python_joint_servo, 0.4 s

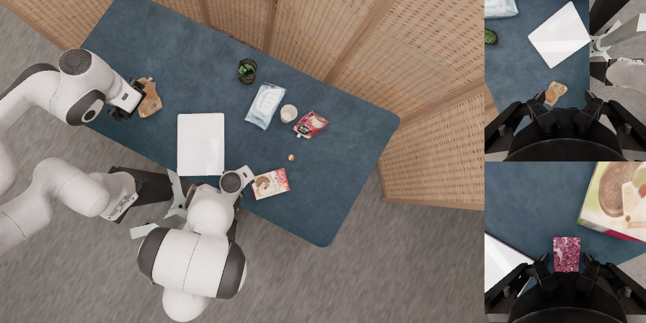R joints 21 6 -4 -173 9 179 -14, 285 -182 11, 0 0 -100, -40 -92 0, 72. L joints -1 -40 0 -153 1 112 44, 333 248 314, 0 2 -100, -100 1 0, 85. Camera 293 -221 1186, 8 5 -99, 53 -85 0
right.servo_j([0.361, 0.108, -0.077, -3.012, 0.154, 3.118, -0.243])
right.gripper.move(0.072)
left.servo_j([-0.018, -0.707, 0.003, -2.663, 0.018, 1.961, 0.766])
left.gripper.move(0.085)

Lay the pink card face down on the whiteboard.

right.servo_j([0.307, 0.095, -0.027, -3.017, 0.190, 3.111, -0.268])
right.gripper.move(0.064)
